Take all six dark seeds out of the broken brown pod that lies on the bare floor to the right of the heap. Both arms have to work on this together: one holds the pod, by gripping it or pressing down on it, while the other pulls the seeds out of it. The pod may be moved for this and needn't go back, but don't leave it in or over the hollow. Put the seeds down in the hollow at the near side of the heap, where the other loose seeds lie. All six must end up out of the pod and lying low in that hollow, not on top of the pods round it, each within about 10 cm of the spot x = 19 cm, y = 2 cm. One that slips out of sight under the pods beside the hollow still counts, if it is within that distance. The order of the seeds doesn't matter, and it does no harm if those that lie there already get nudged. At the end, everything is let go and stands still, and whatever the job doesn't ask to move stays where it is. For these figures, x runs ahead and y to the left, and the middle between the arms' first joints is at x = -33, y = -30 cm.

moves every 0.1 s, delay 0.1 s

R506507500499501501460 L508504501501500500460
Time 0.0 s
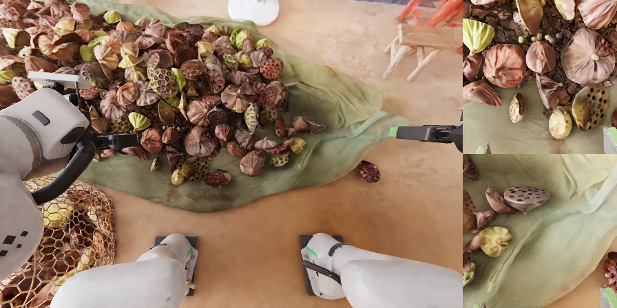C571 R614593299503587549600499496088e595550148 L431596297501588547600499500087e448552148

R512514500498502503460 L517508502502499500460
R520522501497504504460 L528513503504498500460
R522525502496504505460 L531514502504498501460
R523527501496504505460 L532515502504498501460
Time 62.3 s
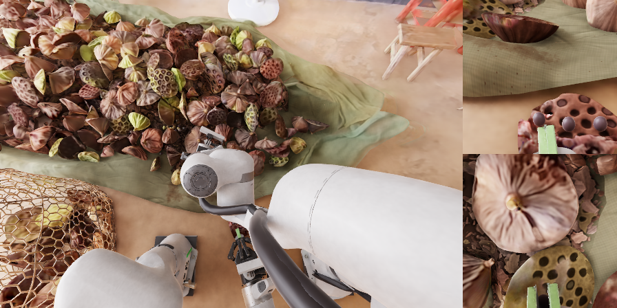C571 R469659304481589542591532475010e561535230 L508678232473540587595500530000e431594130

R478499528506505504490
R479499528506505503490
R478498528506505503490e482515509
R479498528505505503490e483516510
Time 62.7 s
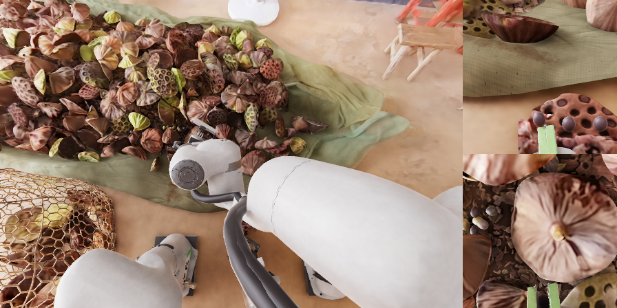C571 R460658316480584551588539471010e553541232 L508678232473540587595500530000e431594130

R480498530506505503490
R479499528506505503490
R478499527506505503490
R479499528505505503490
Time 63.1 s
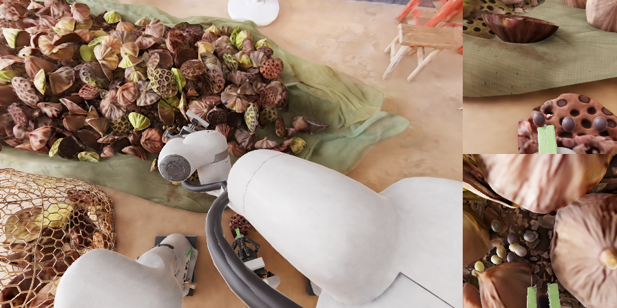C571 R452657327480578559583545468010e545548235 L508678232473540587595500530000e431594130

R481503530505505503490
R481507530505505503490
R485514527503503502490
R489516522
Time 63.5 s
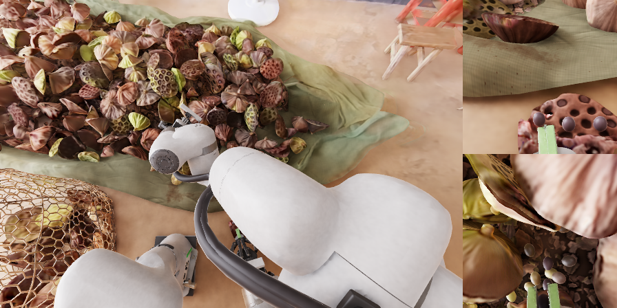C571 R445657338481573565579551466010e539556237 L508678232473540587595500530000e431594130

R494514516
R495511512
R496510509
R496511508
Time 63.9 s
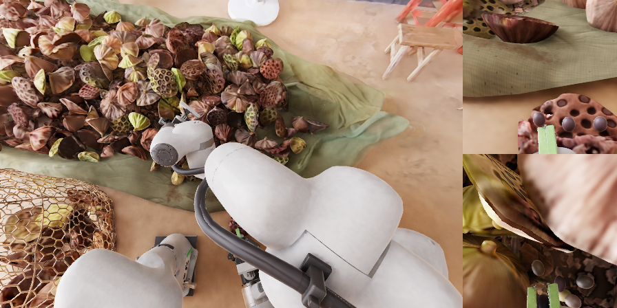C571 R442663346481572566579552466010e535564242 L508678232473540587595500530000e431594130

R497509507
R497506506
R498506504
R498506505
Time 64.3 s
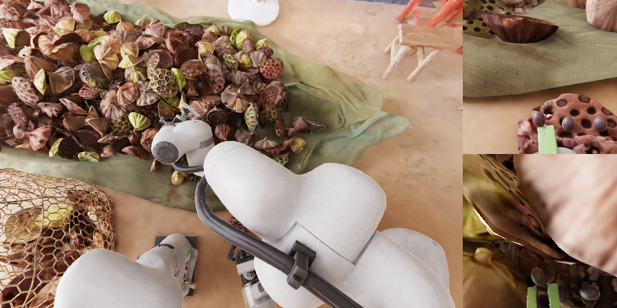C571 R441666348481572566579552466010e534567244 L508678232473540587595500530000e431594130

R498507505
R498505504
R499504502500500500514
R499503501500500500509
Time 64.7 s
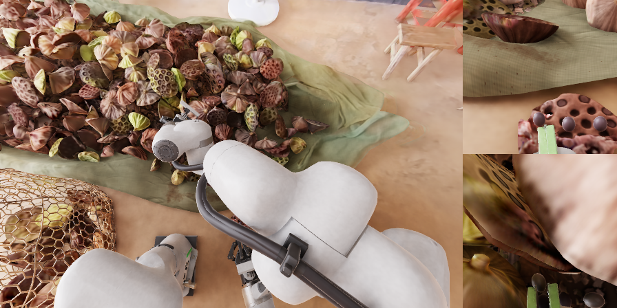C571 R441668350481572566579552466010e533569245 L508678232473540587595500530000e431594130

R499501501500500500510
hold
hold
hold
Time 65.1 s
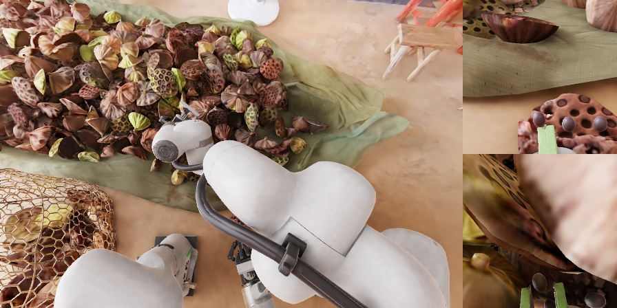C571 R441668350481572567579552466020e533570245 L508678232473540587595500530000e431594130

hold
hold
hold
hold
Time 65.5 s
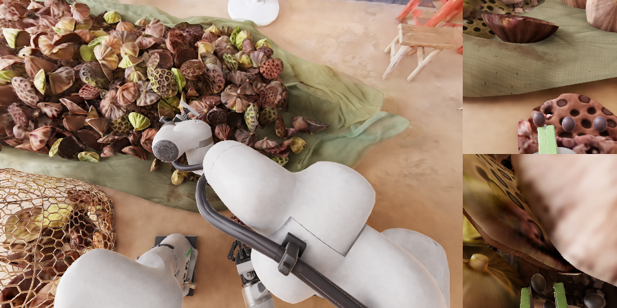C571 R441668350481572566579552466020e533569245 L508678232473540587595500530000e431594130

R502494494 L499503501
R504487487 L499506501
R508478477 L499508501
R511476473 L500507501
